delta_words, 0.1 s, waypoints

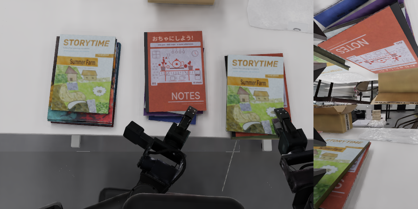R 349 1072 204, -15 50 85, 9 87 -49, 36. L 93 1069 208, 44 48 76, 24 -88 41, 36. Camera 1152, 0 98 22, 100 0 0

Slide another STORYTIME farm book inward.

R right 22 down 1 near 6 cw 1 open 1 L right 43 down 4 tipnear 1 cw 3 open 1
